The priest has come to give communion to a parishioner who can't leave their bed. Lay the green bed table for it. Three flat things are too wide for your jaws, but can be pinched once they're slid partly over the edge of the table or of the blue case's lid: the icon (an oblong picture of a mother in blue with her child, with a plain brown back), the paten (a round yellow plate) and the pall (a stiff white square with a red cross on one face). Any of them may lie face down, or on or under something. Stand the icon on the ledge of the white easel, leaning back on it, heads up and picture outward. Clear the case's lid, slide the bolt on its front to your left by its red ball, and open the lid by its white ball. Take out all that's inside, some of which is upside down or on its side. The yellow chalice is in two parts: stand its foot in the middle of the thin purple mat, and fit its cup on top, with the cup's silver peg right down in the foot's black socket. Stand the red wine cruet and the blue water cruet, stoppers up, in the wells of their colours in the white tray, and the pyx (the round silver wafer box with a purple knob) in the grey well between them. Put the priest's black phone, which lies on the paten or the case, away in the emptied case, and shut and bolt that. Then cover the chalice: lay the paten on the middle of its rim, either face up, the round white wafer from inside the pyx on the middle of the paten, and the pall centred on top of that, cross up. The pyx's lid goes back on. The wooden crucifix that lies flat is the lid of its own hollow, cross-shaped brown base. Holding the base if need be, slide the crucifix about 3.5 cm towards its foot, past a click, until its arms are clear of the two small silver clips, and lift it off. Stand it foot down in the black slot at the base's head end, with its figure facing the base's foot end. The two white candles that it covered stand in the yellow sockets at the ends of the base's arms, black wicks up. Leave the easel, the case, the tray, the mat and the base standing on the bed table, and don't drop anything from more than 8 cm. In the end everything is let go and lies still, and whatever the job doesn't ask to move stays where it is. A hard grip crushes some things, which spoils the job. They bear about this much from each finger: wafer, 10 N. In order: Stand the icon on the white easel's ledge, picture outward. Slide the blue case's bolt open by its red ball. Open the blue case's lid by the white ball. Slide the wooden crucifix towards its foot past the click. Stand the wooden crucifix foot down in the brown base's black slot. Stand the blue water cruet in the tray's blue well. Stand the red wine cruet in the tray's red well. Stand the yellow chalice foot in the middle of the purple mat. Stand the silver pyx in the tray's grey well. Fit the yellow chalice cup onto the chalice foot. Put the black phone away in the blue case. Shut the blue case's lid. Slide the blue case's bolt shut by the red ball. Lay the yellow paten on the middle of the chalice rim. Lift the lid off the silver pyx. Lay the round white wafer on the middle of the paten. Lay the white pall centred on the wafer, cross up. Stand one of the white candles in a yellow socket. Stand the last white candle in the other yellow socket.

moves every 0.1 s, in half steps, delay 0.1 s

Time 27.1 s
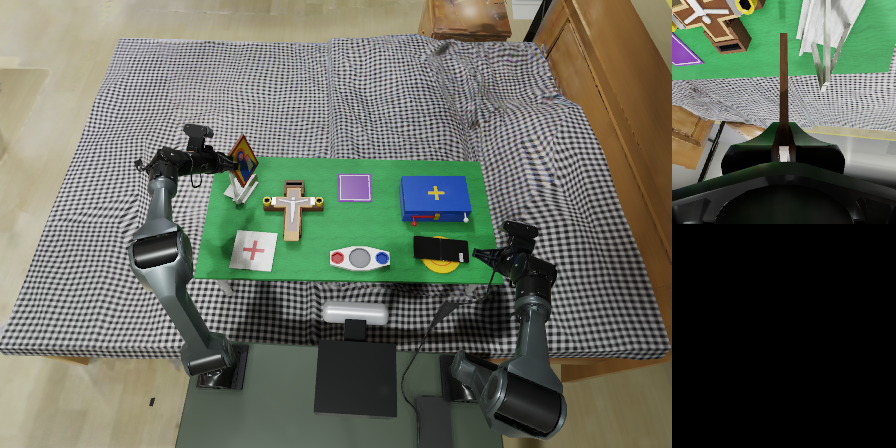C562 R608727347516586549406499533000 L432723418540570560409522535008

L518536482488522479493
L522534482490522479493
L526532481490522479493
L526530479490522477493
